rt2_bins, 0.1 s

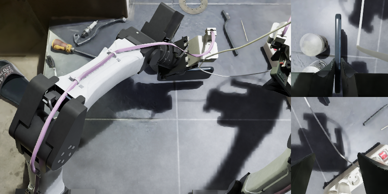R 324 -324 135, 27 64 -72, 92 -39 0, 86. L 344 -101 101, 10 -67 -74, -100 -6 -7, 11. Camera -2 -6 848, 34 1 -94, 1 -100 0

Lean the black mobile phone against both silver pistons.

0 128 128 128 128 128 128 0 131 129 127 127 132 129 255
